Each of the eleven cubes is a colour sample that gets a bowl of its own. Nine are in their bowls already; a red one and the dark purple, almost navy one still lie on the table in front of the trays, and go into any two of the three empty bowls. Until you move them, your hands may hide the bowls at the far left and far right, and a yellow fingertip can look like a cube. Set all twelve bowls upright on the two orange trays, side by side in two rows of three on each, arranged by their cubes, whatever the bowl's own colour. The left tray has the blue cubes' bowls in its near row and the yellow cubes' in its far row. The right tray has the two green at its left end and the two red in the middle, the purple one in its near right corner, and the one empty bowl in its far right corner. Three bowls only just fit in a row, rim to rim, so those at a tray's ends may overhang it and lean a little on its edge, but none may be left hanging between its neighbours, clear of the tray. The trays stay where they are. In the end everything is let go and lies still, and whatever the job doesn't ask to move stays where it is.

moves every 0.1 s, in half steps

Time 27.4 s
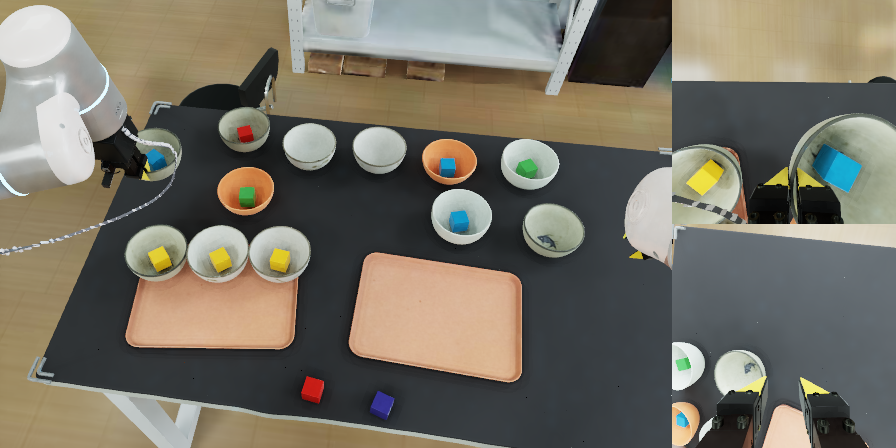C555 R621694377497597525514525404025e592577257 L410702415502597523512477596008e400588289

L510492356
L510492356
L510492358
L511492360
L511494360
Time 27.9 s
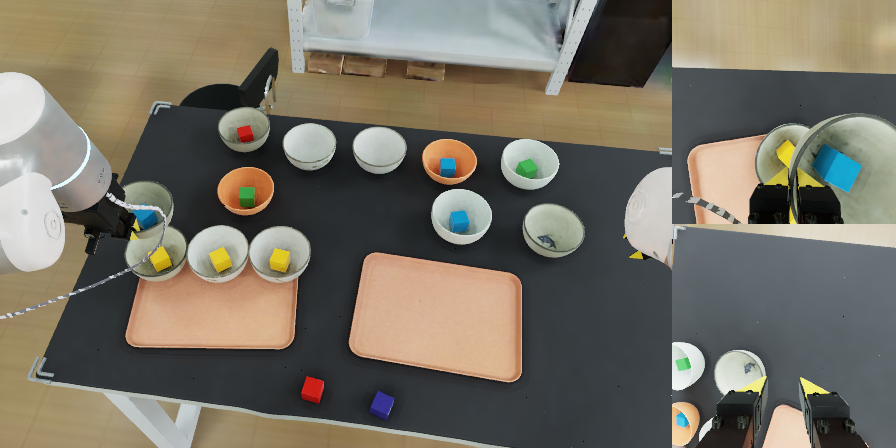C555 R621694377497597525514525404025e592577257 L412702382502597523512477597008e391578265

L511494360
L511494362
L511504376
L510514388
L509540412
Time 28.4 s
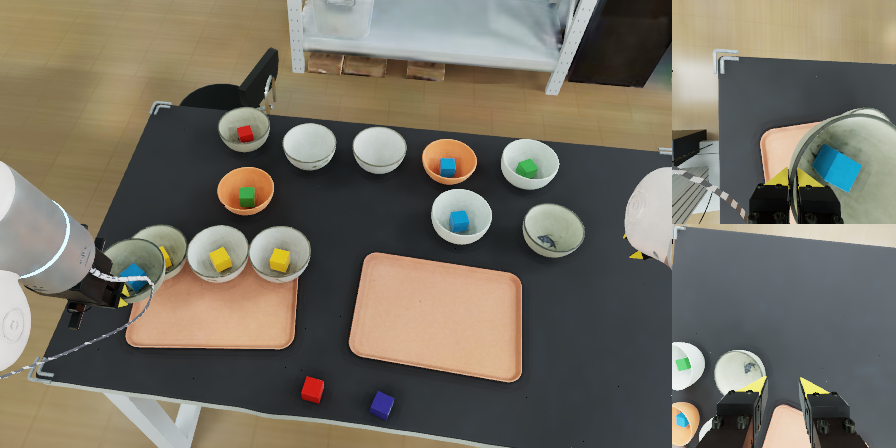C555 R621694377497597525514525404025e592577257 L414704353502597524512476596008e383576243

L506562437
L503564459
L501558474
L501532488
L499516492
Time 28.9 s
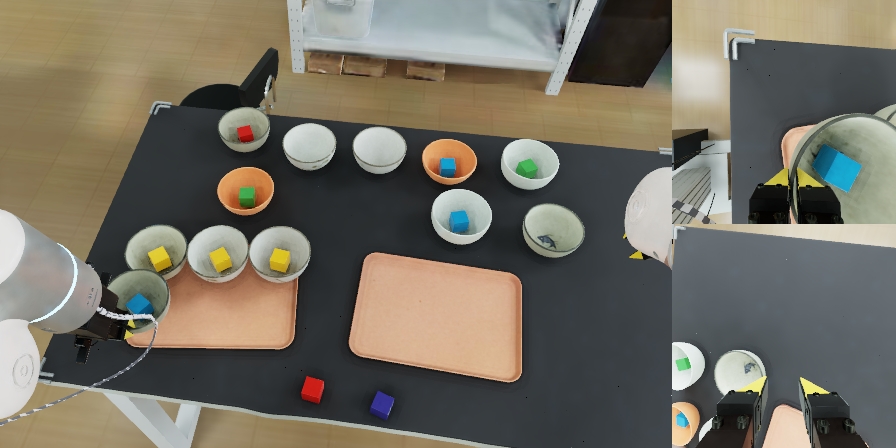C555 R621694377497597525514525404025e592577257 L415715346503597523512477597008e382576247

hold
hold
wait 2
L500514500
L500528500
L499544494
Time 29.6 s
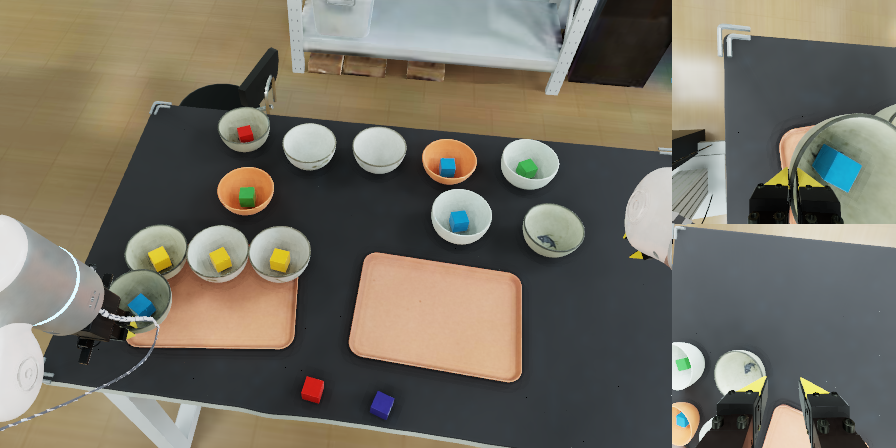C555 R621694377497597525514525404025e592577257 L415718347503597525512475596008e382577250

L499550494
L499542492
L499530490
L499516494498500500518
L501508496498500500518
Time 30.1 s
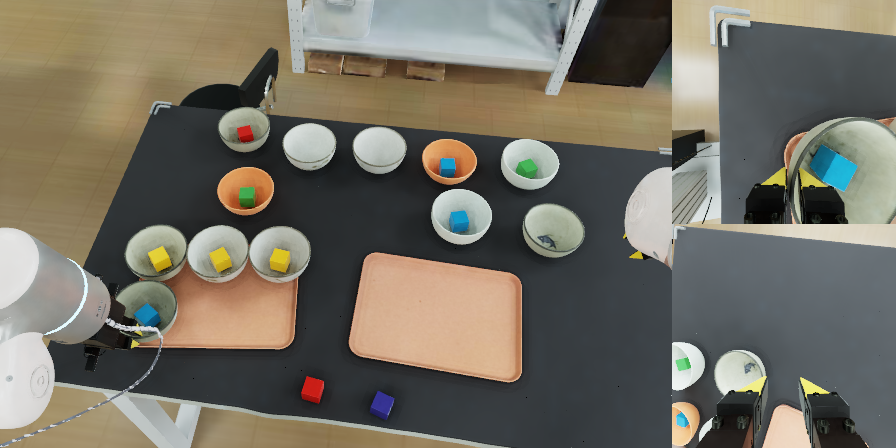C555 R621694377497597525514525404025e592577257 L415724347503597524512476596018e383578258

L501504496498500500513
L500502496
hold
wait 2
L500486496
L499470492
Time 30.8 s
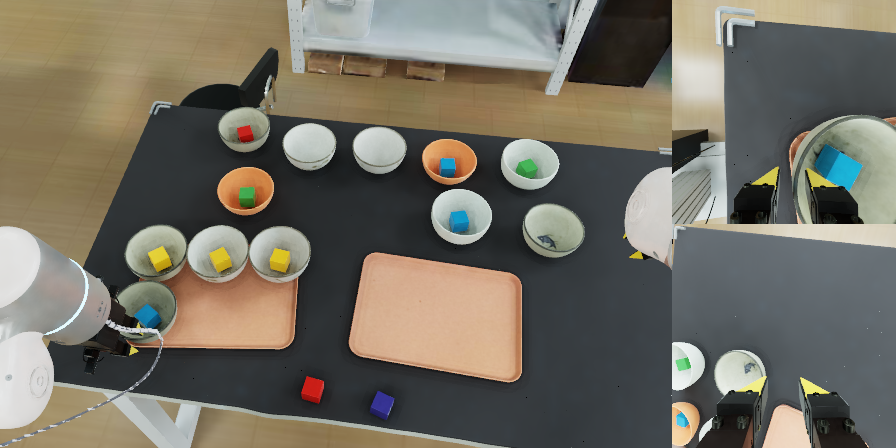C555 R621694377497597525514525404025e592577257 L415723345503598522512478597025e383577256

L500440496
L500420500
L509424541506500499500
L519440574508502499500e504500503
L527468607504504500500e522502564
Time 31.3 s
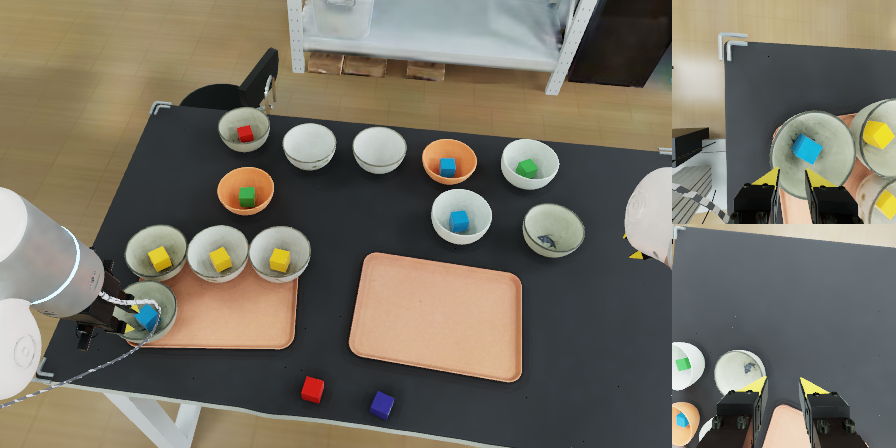C555 R621694377497597525514525404025e592577257 L417710352503597522512477597025e384576248

L532488625502504500500
L533502635500504500500
L535512633500506502500
L533514635500506502500
L535516633500506500500
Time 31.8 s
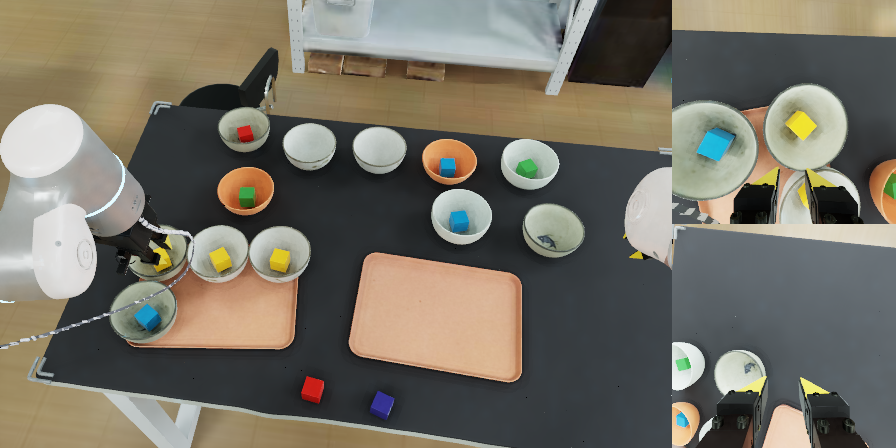C555 R621694377497597525514525404025e592577257 L425709383505597523517477596025e395580272

L533514637500506500500
L535514635500508502500
L535514639500508502500
L537514638500506502500
L533514639502506502500
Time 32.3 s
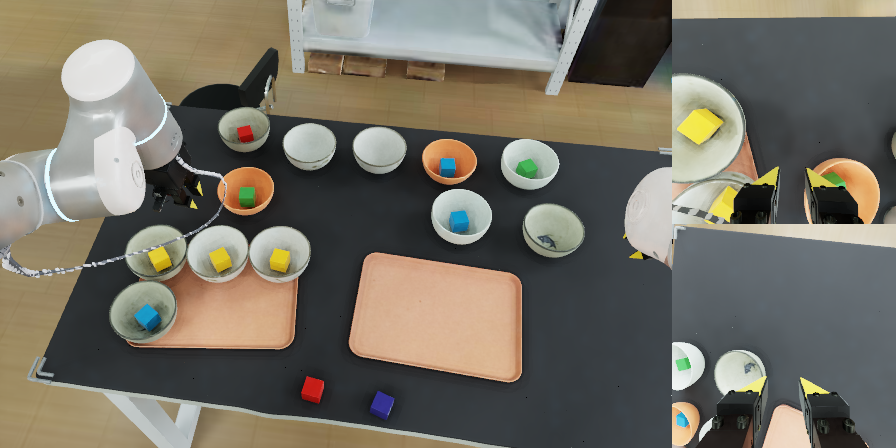C555 R621694377497597525514525404025e592577257 L433711415506597522523477595025e406592295

L535514639502506500500
L535514639502506500500
L534514641502506502500
L535514633
L532514629504504501500
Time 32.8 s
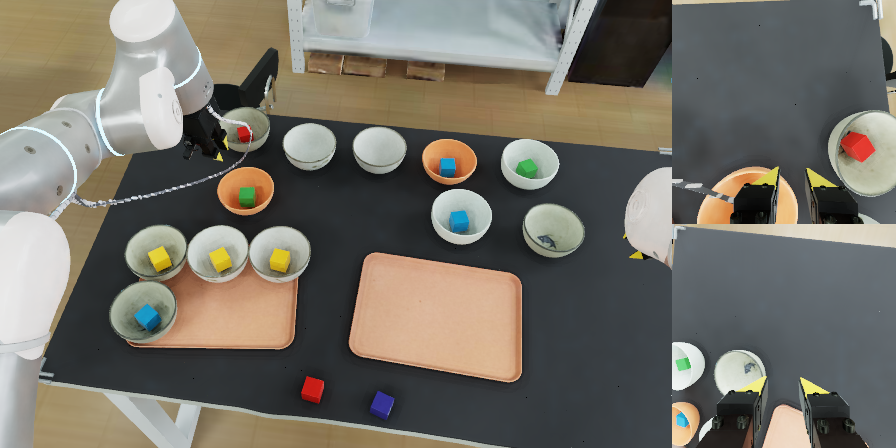C555 R621694377497597525514525404025e592577257 L441713446507597522527477594025e415611315

L524512596
L516510565
L508508531
L502504516
L499502504
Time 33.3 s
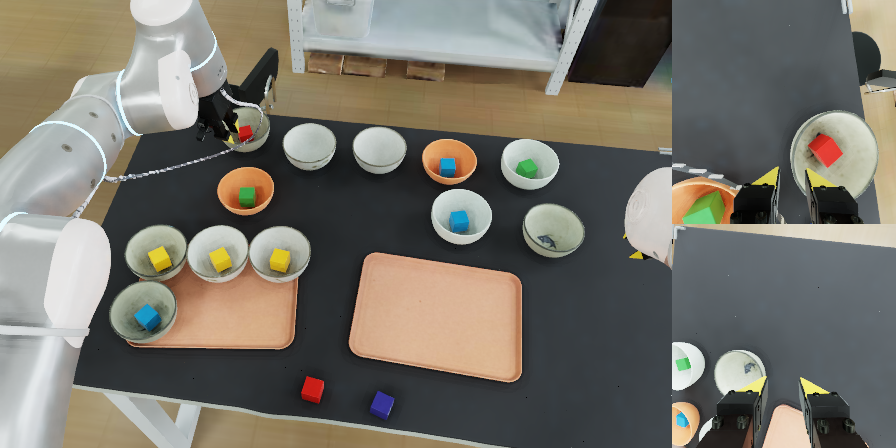C555 R621694377497597525514525404025e592577257 L444714457507597523528476593025e418623323

hold
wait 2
L499512504
L501526508
L503546510
L505558511
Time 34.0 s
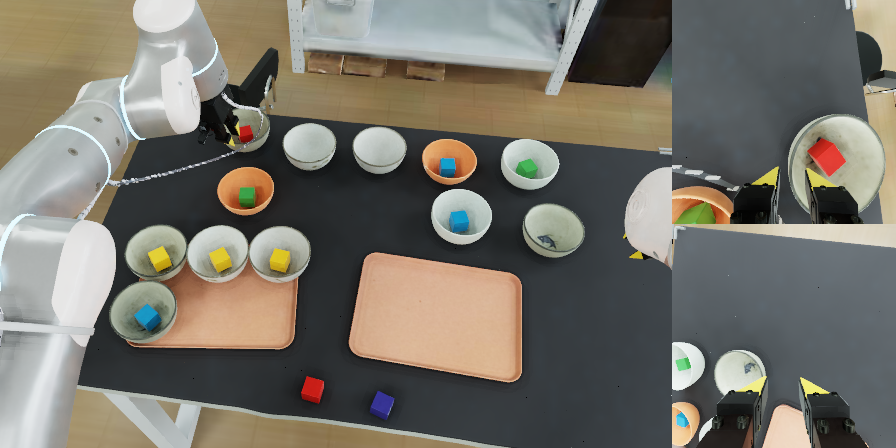C555 R621694377497597525514525404025e592577257 L444719459507597523527476593025e418626325

L505550509
L505538505
L505516505498502500475
L504506501498502500475
L500498504502502500489
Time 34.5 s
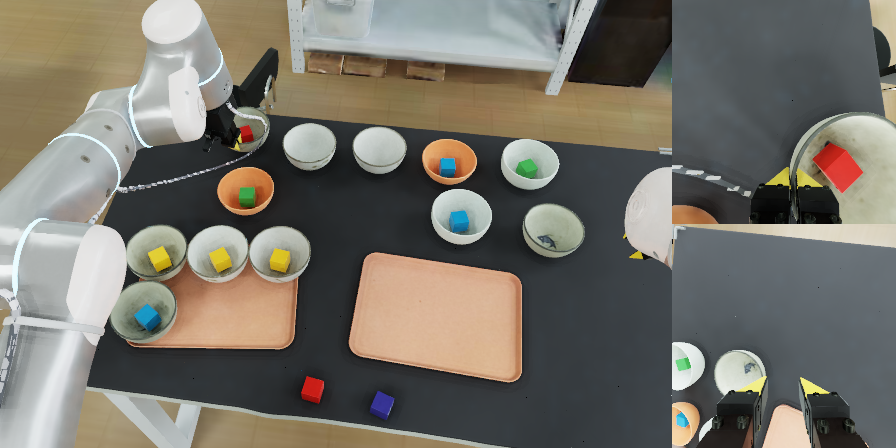C555 R621694377497597525514525404025e592577257 L445726460507597522528477593007e419631327

L500500502502500500494
L500500500500500500494
L500498500500500500494
L500482500
L500466500
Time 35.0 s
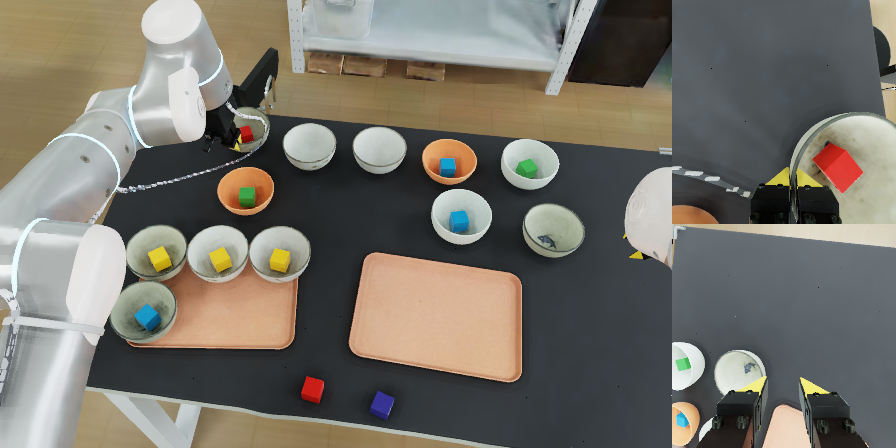C555 R621694377497597525514525404025e592577257 L445725459507597521528477593007e419630326

L506430497
L508400497
L526398485
L541412471
L569448441502504500494
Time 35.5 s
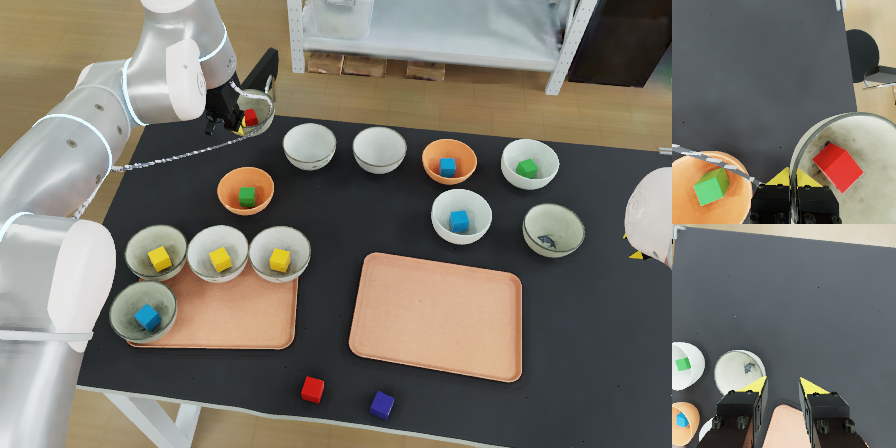C555 R621694377497597525514525404025e592577257 L451708454507597522528477593007e421619320

L585470423
L600486409
L609490404
L611492402500506500494
L608494400500508500494e524452449
